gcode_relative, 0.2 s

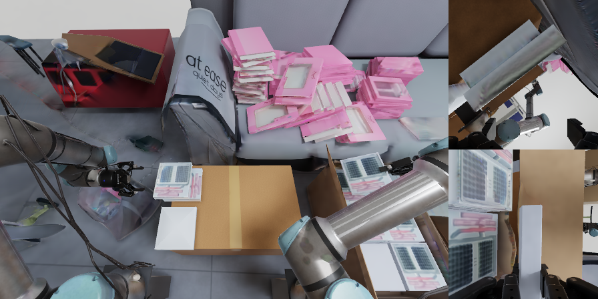R 452 -699 7, -2 88 -47, -1 47 88, 26. L 393 328 15, 0 -100 0, 79 0 61, 87. Camera 67 -28 778, 53 2 -85, 2 -100 -1

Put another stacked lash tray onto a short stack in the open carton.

T1 G91 G1 X-0.6 Y0.3 Z-12.3 A0.0 B0.0 C0.0 S0.5
T2 G91 G1 X3.1 Y-1.3 Z-10.9 A-0.1 B-8.4 C-0.2 S87.6
